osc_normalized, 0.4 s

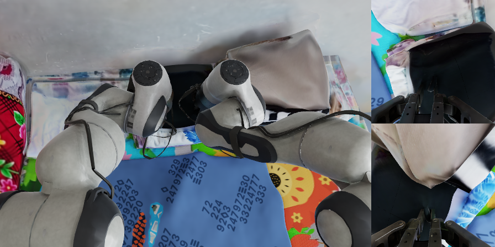R 749 11 117, 29 18 -94, -81 -47 -34, 16. L 743 125 115, 30 -6 -95, 93 -22 30, 23. Camera 120 83 1106, 51 -2 -86, -5 -100 0

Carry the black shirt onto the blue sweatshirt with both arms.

[-0.002, -0.002, 0.003, 0.004, -0.004, -0.001, 1.00, -0.001, 0.004, 0.001, -0.004, 0.010, -0.001, 1.00]
